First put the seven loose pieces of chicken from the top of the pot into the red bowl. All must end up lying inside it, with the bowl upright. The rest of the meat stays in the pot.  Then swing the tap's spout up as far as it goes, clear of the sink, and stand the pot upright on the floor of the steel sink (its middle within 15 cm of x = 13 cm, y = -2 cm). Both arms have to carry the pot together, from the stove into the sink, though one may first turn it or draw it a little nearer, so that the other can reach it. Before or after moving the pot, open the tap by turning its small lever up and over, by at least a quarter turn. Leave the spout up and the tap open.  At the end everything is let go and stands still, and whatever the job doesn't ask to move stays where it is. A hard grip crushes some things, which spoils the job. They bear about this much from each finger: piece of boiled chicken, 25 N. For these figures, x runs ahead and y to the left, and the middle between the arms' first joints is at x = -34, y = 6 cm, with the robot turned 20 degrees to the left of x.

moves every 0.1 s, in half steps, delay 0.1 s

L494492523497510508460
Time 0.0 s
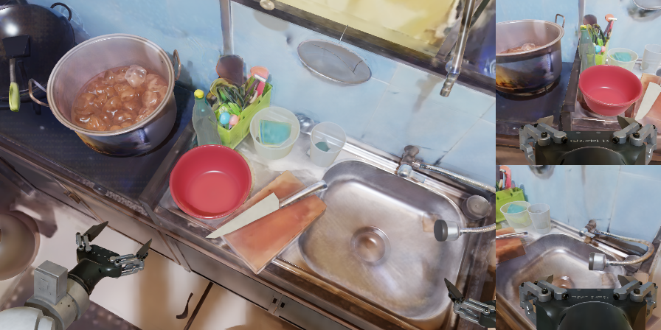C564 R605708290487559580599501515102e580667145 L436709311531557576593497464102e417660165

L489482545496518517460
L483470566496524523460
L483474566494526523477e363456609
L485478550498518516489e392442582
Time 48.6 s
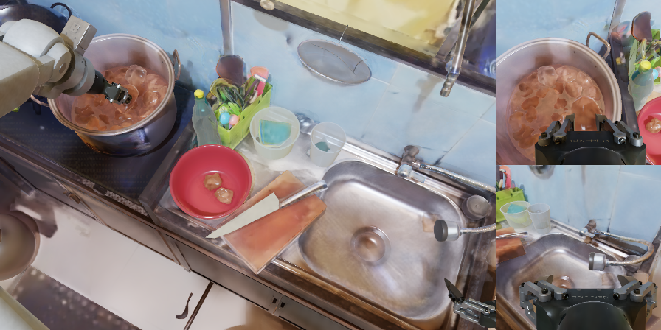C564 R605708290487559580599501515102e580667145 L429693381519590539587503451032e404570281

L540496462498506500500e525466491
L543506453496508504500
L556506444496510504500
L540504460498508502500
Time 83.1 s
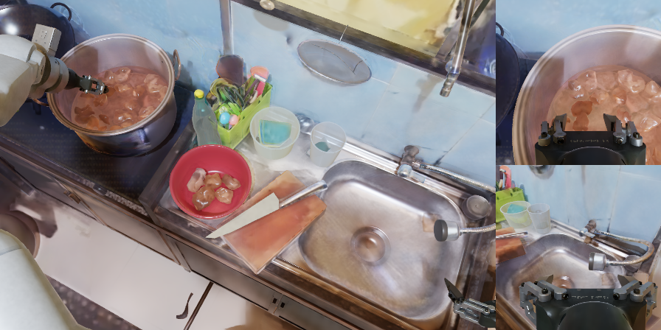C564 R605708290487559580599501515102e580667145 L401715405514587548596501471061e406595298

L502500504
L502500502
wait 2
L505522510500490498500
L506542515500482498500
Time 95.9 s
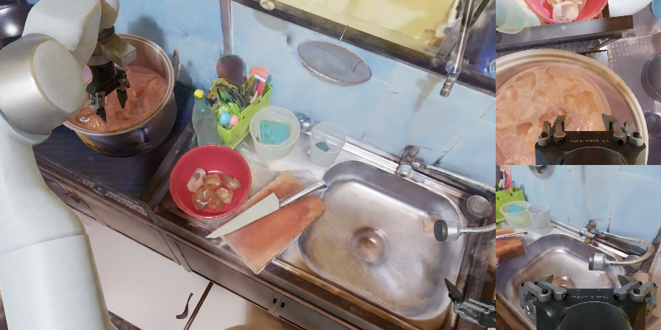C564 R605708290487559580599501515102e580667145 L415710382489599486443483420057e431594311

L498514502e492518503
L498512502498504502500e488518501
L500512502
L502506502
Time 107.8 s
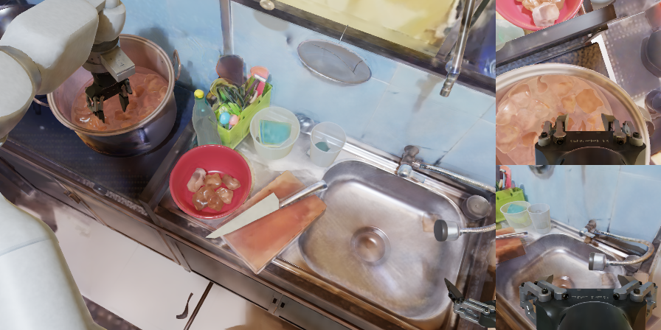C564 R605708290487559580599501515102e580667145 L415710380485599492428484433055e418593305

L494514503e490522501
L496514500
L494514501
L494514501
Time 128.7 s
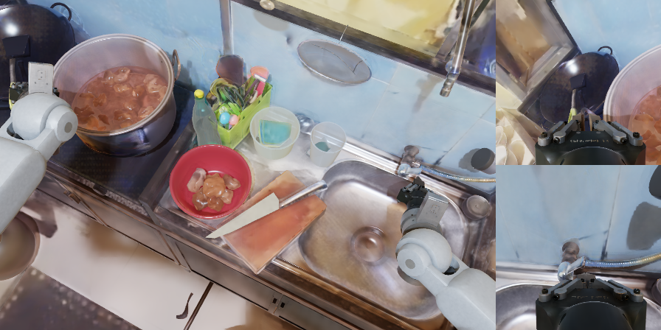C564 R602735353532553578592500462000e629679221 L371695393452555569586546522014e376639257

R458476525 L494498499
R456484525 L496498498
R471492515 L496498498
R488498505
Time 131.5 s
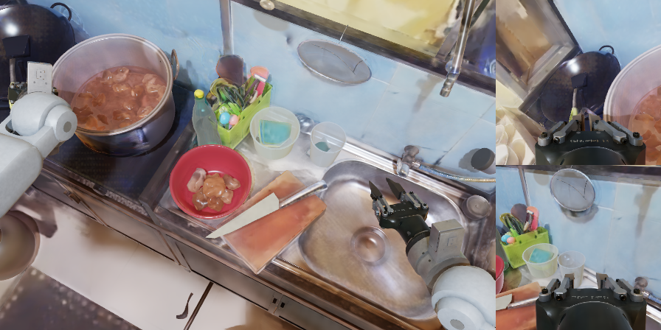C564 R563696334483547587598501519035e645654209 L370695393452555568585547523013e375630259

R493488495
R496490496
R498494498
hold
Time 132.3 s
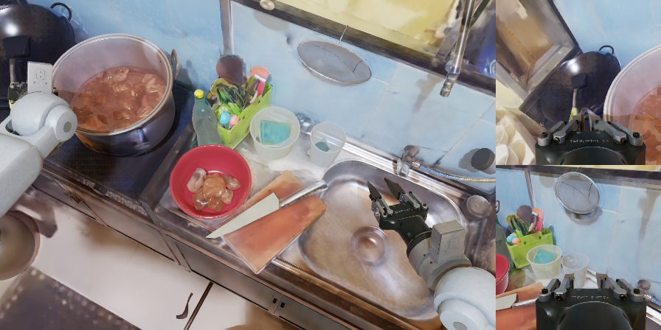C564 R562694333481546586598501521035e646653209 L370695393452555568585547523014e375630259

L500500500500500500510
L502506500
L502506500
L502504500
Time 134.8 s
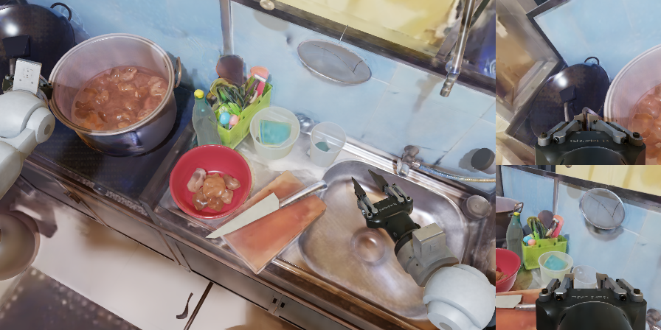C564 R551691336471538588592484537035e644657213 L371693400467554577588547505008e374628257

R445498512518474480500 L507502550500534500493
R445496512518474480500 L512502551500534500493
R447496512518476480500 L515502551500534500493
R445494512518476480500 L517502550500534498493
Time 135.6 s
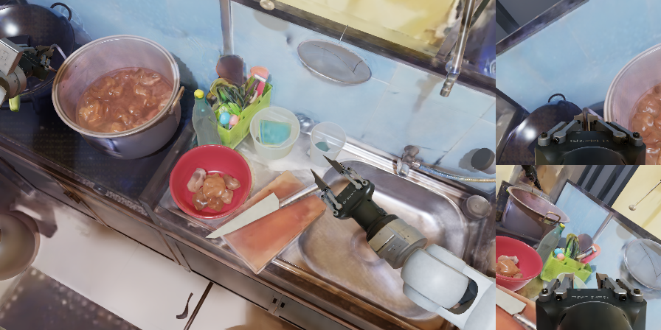C564 R528687340448526582563447556035e641662225 L379694419509554584579547461008e379632267

R441496516518474480500 L520502534500526500493
R442496518520474480500e480518542 L515502527498520500493
R442498520520474480500e477522545 L505502513498510500493
R440498521518476482500 L499502506
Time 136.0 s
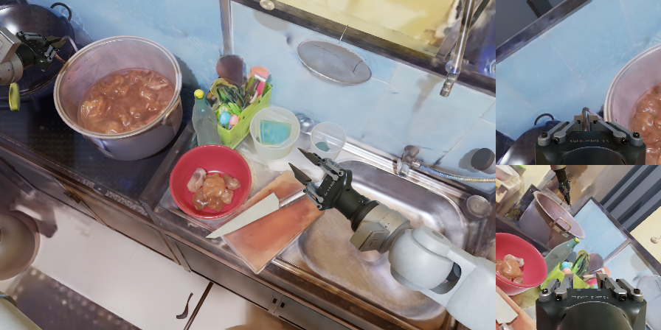C564 R516685342437523574543431558035e638664235 L384694425524554580571547447008e384634277

R438498525518476480500
R434500525518474480500
R433500529518476480500
R433504531518476480500
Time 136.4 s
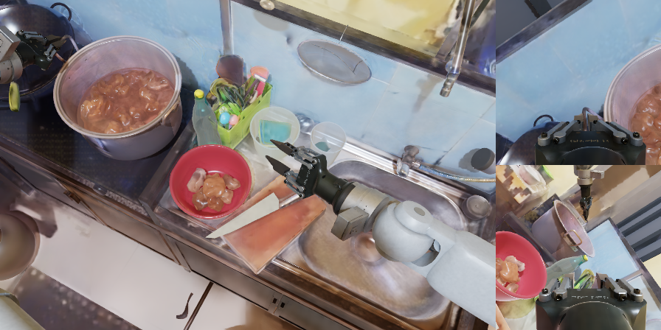C564 R503684346428523565523419554035e633666246 L384694426525554580571547447008e385634278

R456504519511484489500
R460506524511486489500e470510539
R444512526514482482500e459510551
R451504527511486487500
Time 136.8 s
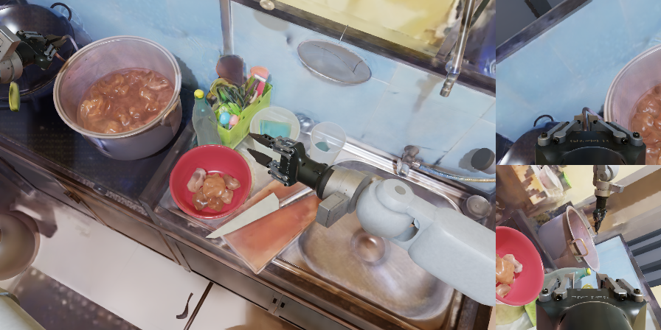C564 R492685350422524557507412547035e627667256 L384694426525554580571547447008e385634278

R451506529511486489500
R443512532513484487500
R441512532513484487500
R444514536511486487500
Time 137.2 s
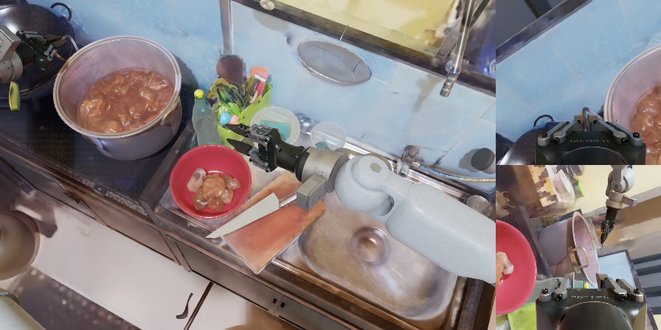C564 R481685356418526550494408539035e618667267 L384694426525554580571547447008e385634278

R442518540511486487500
R442516538511486487500e439500549
R463514528507490491500e457504529
R471510525505494493500
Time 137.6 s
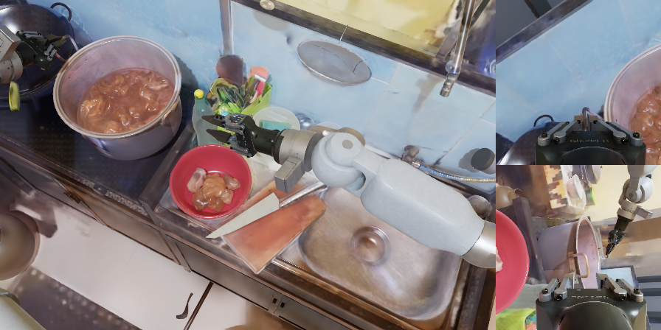C564 R470687362415530544483406530035e608665277 L384694426525554580570547447008e385634278

R473510525505494493500
R468508520505494493500
R476512517503494494500
R481510512504496496500
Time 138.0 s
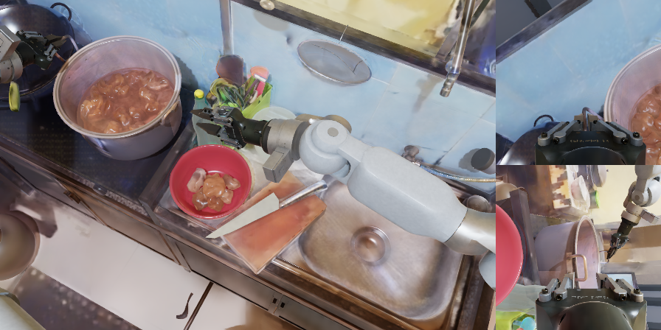C564 R464688366414531541478406526035e602665282 L384694426525554580570547447008e385634278

R485510514504498496500
R487508507
R489506507502496496500
R489506507
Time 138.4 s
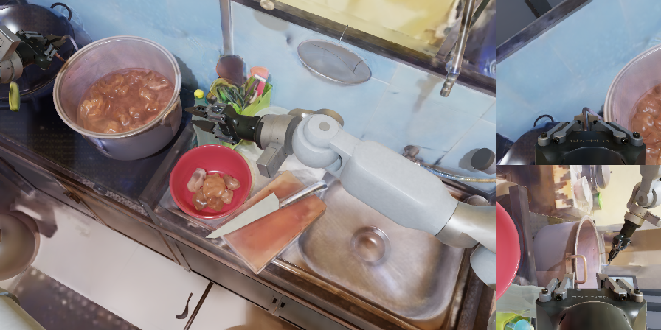C564 R461689368414532540476406523035e599664284 L384694426525554580570547447008e385634278

R491506509
R488508505502498498500
R492508503
R496506502
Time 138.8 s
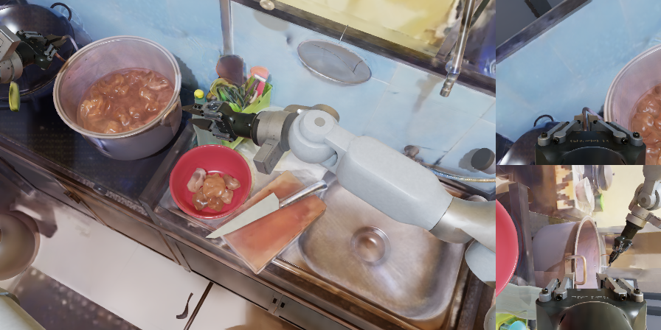C564 R460689369414533539474406522035e597663286 L384694426525554580570547447008e385634278

R500504500
R498504500
R498504498
R498504498
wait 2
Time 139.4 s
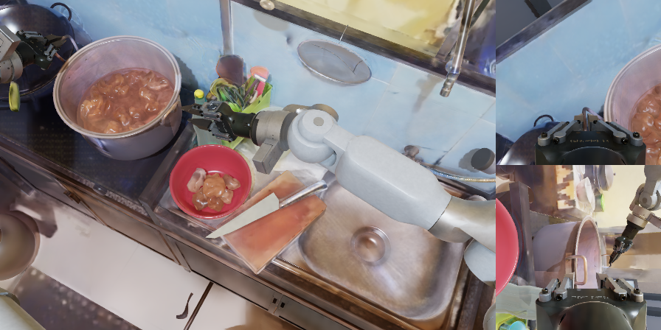C564 R459690369414533539474406522035e596663286 L384694426525554580570547447008e385634278

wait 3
R483502512
R470502519
R473500515
R479500514
R480502516
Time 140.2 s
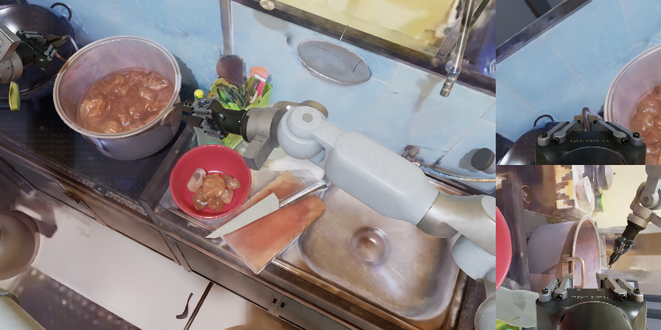C564 R455690371414533539474406522035e592663288 L384694426525554580570547447008e385634278

R477500514
R483502512
R493502507
R492502505e495486511
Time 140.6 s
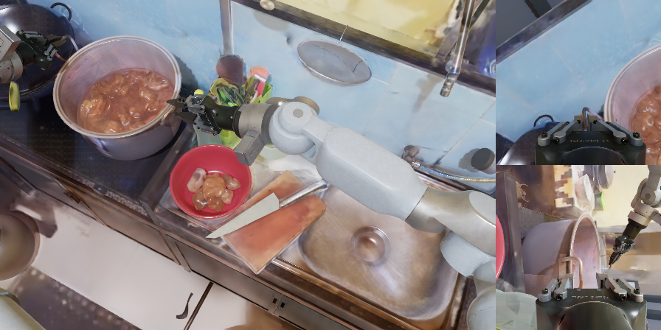C564 R451691374414533539474406522035e588662290 L384694426525554580570547447008e385634278

R490502505e493484511
R490502505
R490502505
R492502505
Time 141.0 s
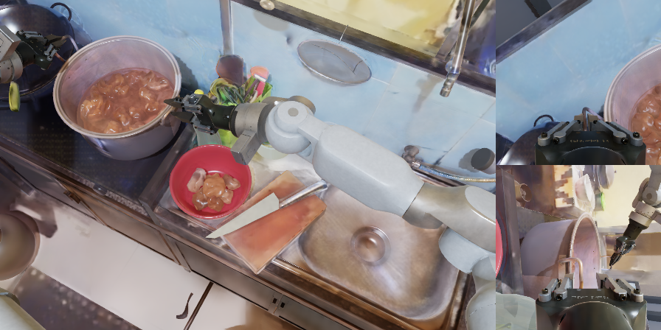C564 R449691375414533538474406522035e586660291 L384694426525554580570547447008e385634278

R494502505500500500464
R496502504500500500464
R498500502500500500475
R500500500500500500491
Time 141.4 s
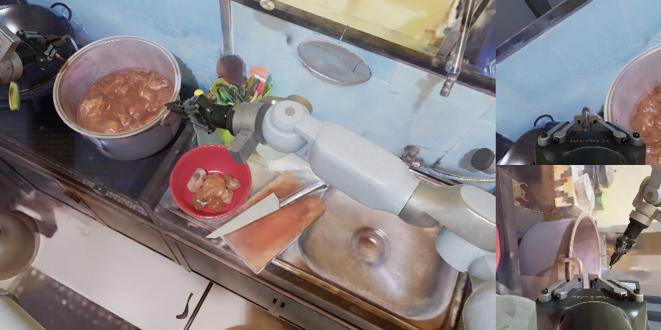C564 R448692375414533539474406522009e585660292 L384694426525554580571547447008e385634278

R500500500500500500491
R500500500500500500491
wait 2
R497470492 L499474494
R497440486 L499450486
R502408462 L506420463
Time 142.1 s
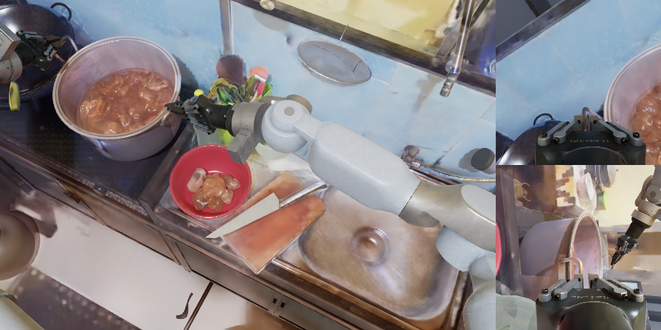C564 R448691374415535538472407523009e586660292 L384693424524556579570546446008e384633276

R510384445 L515394450508500499493
R517406436505498506491 L526410443508502499493
R521438433505498506491 L532438442508502499493
R523462431 L534458440506502499493
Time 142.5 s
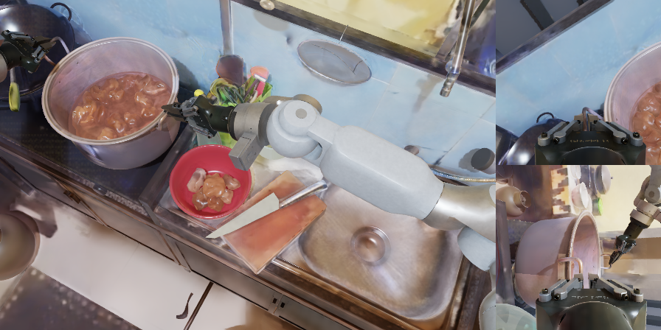C564 R451678363414535538472407523009e594657290 L386682412524557579571546446008e376627263

R513470454 L524466463
R513470456 L524466465506502499493
R522470445 L529466453506500497493
R525466431 L534464438
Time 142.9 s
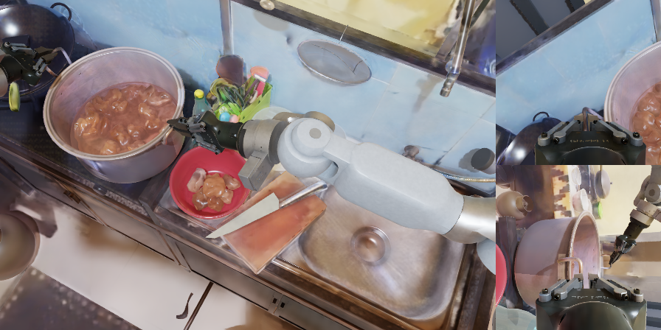C564 R455676352414535538472407523009e601658287 L390680402524556579570546446008e372622253

R515470456 L524468465
R520472458 L531468467506502499493
R531472448 L538468458506500499493
R537472436 L546468443
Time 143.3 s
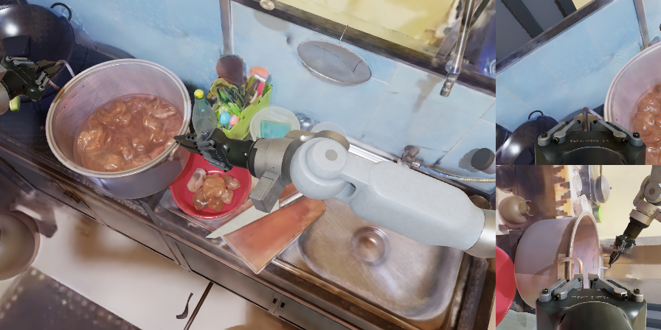C564 R459674342414535538472407523009e608658282 L395678391524557579571546446008e370618243

R522474461 L533470468506502499493
R526474465 L537470472506502499493
R542474459 L549470465506500499493
R553474448e553506448 L559472453e502460462
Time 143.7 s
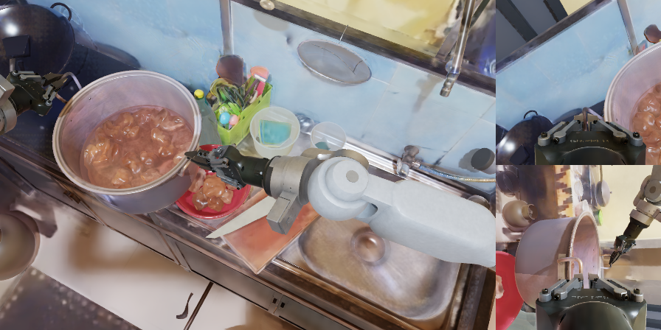C564 R466672333414535538472407523009e615658277 L401676382523556579571546446008e370613235

R531478469e530508465 L539476474e502468478
R535476474502498504491 L544472481506502499493
R551476472 L556468478508500499493
R562478463 L571472466506500499493
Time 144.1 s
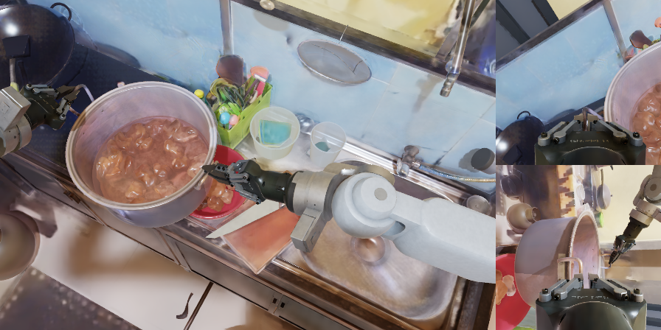C564 R475672326414535537472407523009e624658269 L409676375523557579571546447008e370608230

R535480474 L544476481
R538480480 L547474487506502499493
R554480478504498504491e542492439 L561474485506500499493
R567482473e550486422 L574476478506500497493
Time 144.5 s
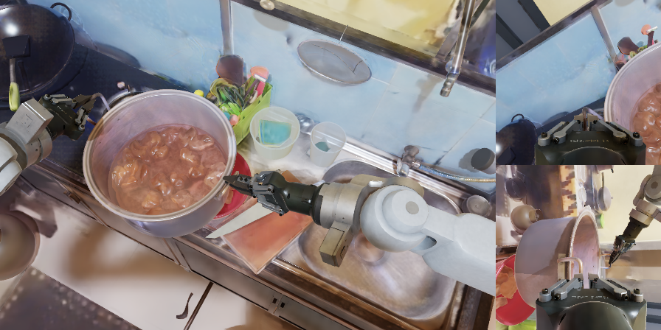C564 R485671321414535537472407523009e632656259 L419676369522557579571546447008e370607228

R540482484 L547476489506500499493
R541482486 L550476493506502499493
R555484484 L563476491506502499493e500496514
R570486480 L579478489506502499493e500500522
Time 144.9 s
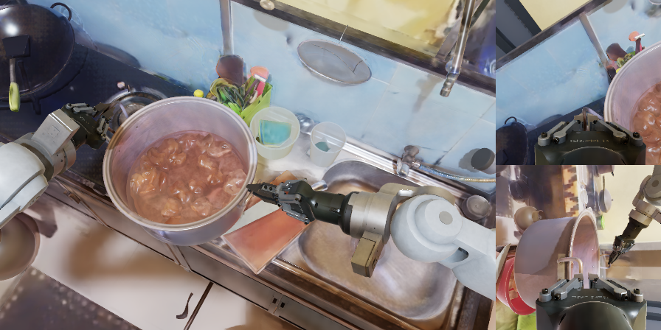C564 R495671317414535536472407522009e640653248 L429676364522557579572546447008e370607228

R543486487 L552478496506502499493
R543488489 L552480498506502497493
R555488488 L564478497506502499493
R571490486 L582480495506502499493
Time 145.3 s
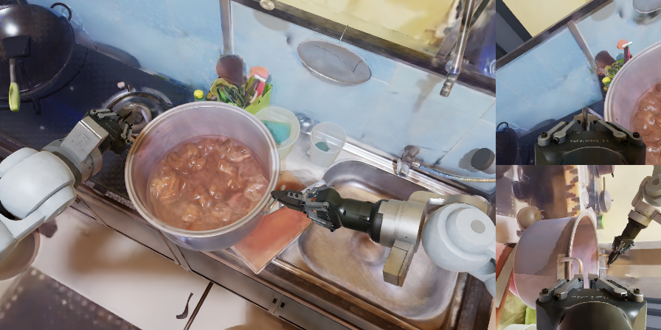C564 R506672314413535536472407522009e646646236 L441677362522557579571546447008e370608233

R543488491e515478450 L552476500508502499493
R542488494e511478451 L553476504508502497493
R553490490502502502491 L565478503506502497493
R571492490 L581480501506504497493
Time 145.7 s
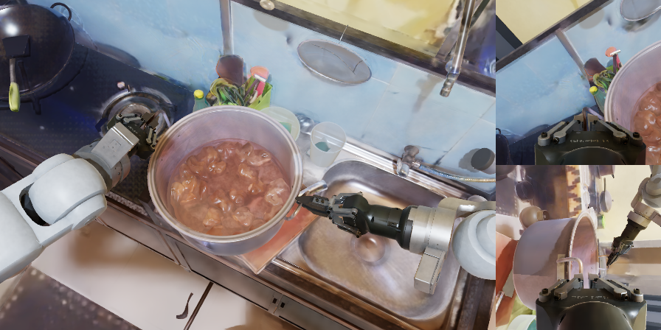C564 R517672311413535536472407522009e650640225 L452677360522557579571546447008e370614240

R544490497 L553474504508504499493
R544492499502504502491 L553476506508502499493
R556492496 L565478509506502499493
R572496496 L581480505506504497493
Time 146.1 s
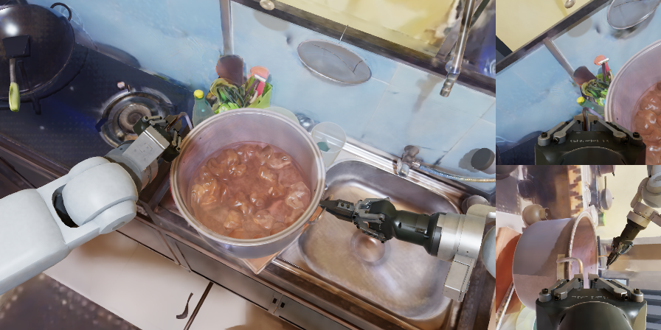C564 R528672309414534538472407522009e652631215 L463678359523557579570546446008e371621249

R542494500502502502491 L549478507506502497493
R542496498500504502491 L551478509506504499493
R554496494500506502491 L565482509506504497493
R568498493502506502491 L581484507506506497493
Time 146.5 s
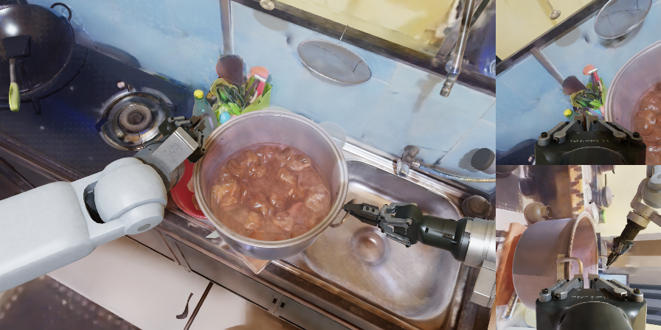C564 R538673308415534539473406523009e652623207 L475678359525557579569546444008e375623261

R540496498 L549482507
R540498498500504502491 L549484507504504498493
R550498493500506502491 L563486507504504498493e533494561
R563500489502508500491 L581488507506506497493
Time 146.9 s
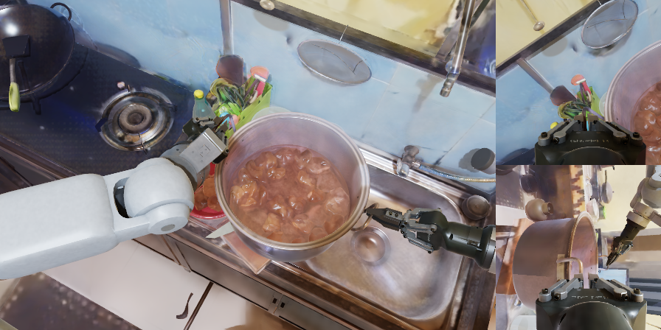C564 R548674306416534542474406524009e652616201 L486679359527557578568546442008e380624272

R561502487502508500491 L579486508506508497493
R559502486500508502491 L579488506504508498493
R559504484500510502491e486440481 L577492504504508498493e549486561
R557504484500510502491e484436484 L579492506504510498493e548478557
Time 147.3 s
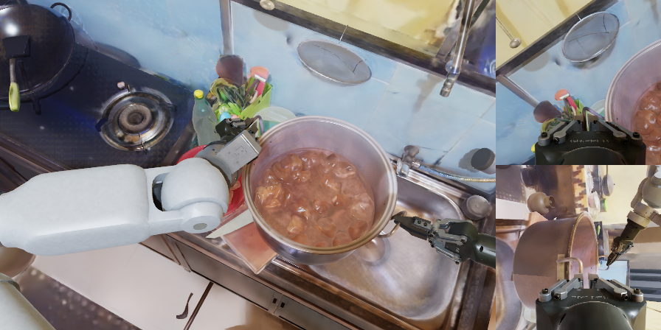C564 R562677302419534547475406525009e649605194 L503682359532557576564547439008e391625287

R553502484500510500491 L577490508504510498493
R553504484500512500491 L577488508504510496493
R550506481500512498491 L577490506504510496493
R548508479498512498491 L579494506504512496493e553476545
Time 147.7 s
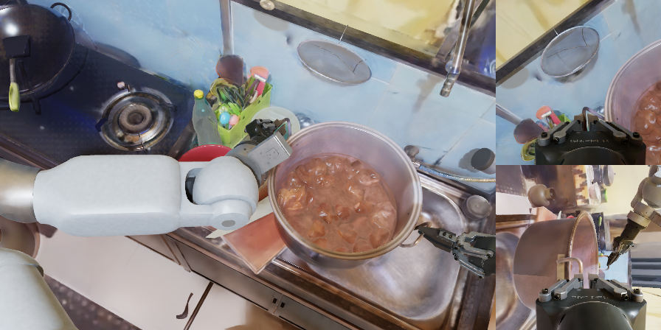C564 R571678299422535552476407527009e646596191 L516683359537557574560547435008e400623296

R548506479498512498491 L579492506504512496493e555466544
R546506479498514498491e480446498 L577488506506512497493
R544506479498514496491e478444502 L579490506506512497493
R542508477496514496491 L579492506504514498493
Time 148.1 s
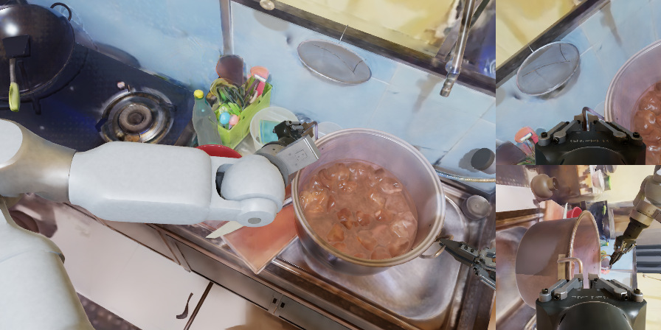C564 R580681294428538558477408531009e642587189 L530686359543556571554547430008e410620304

R538506478496514498491 L577494506502514496493e556468530
R538506476496514498491 L577494506504512496493e560460530
R538506478498514498491 L579488506506512495493
R536508478496514498491 L579492506504514496493
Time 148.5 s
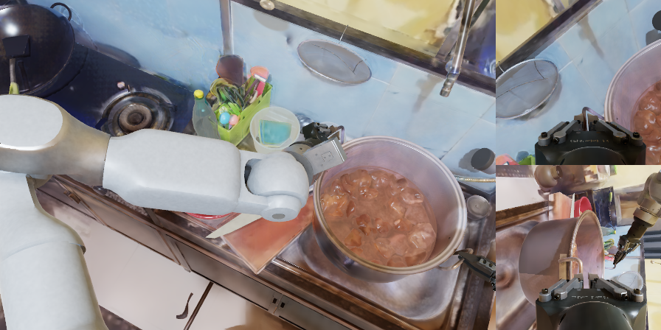C564 R590684289435542564478410537009e638579189 L547689358551556565546547424008e423617311

R534512478494514499491e485468510 L579496506504514496493
R534514478494516497491e485468512 L579498504504514496493e560480520
R528522479491516495491 L577506504504514496493e560478518
R522528482489516495491 L573510506504514498493
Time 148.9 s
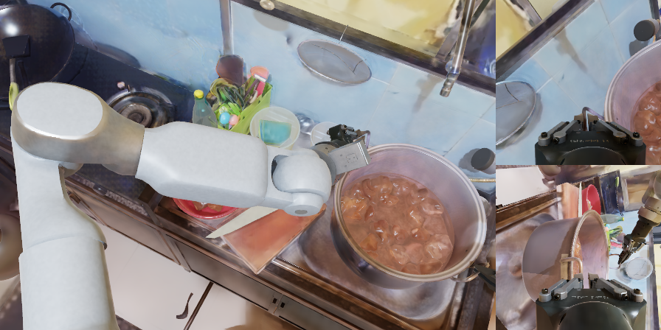C564 R596688285443547567479413544009e636575189 L560693358557556560539546420008e432616314

R515524486490512497491 L559508508502512496493
R503534488485512496491 L549520509502512496493
R497550488479514494491 L545532509504514496493
R493534493485510496491 L531522509502508496493
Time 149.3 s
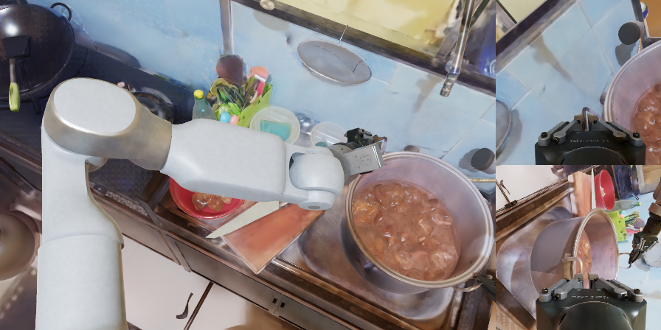C564 R600697281452557567480419555009e635573191 L570700358563556554530547417008e441617316

R485536496485508496491 L523526512502508496493
R483552496479510494491 L530534513504510496493
R484538498486508498492 L521528512502506498493
R484538498486504498492e517516524 L515528510502504498493e504538500
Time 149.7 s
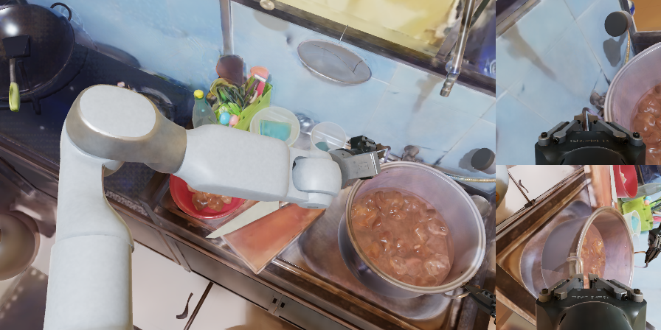C564 R599707279460568561481428567009e638575193 L574710358566556550524546415008e445622317

R488554499479504494492e523528528 L517534510503504494493e502550496
R486542500481502496492 L511530509
R486538503492500499492 L509528511
R493542507 L513522513504500496493
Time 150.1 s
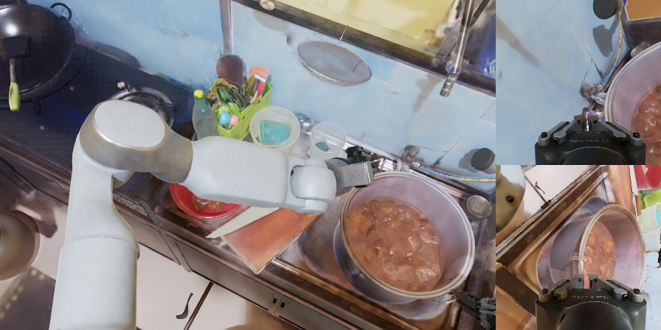C564 R597717278464577553481438576008e642580197 L575721358567556548522546414008e446630317

R494544505 L511528509
R496524502500502502492 L509510507e495530494
R499518506 L511502509e493532493
R501520508 L511500511
